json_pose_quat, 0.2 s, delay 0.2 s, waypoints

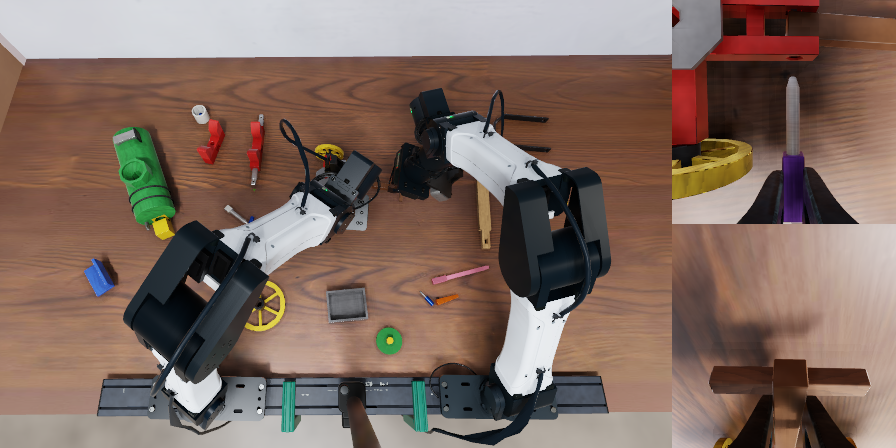R 409 -94 38, 6 35 -94, -99 17 0, 11. L 350 11 47, 37 -13 -92, -12 -99 9, 9. Camera 56 27 794, 34 0 -94, 0 -100 0
{"right": {"position": [0.409, -0.094, 0.038], "rotation": [0.136, -0.635, 0.752, 0.117], "gripper": 0.011}, "left": {"position": [0.350, 0.011, 0.047], "rotation": [0.058, 0.979, -0.050, 0.192], "gripper": 0.009}}

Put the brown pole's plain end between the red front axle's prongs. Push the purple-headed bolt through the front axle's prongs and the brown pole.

{"right": {"rotation": [0.137, -0.636, 0.751, 0.114], "gripper": 0.000}, "left": {"position": [0.354, 0.007, 0.045], "rotation": [0.035, 0.979, -0.057, 0.194], "gripper": 0.000}}
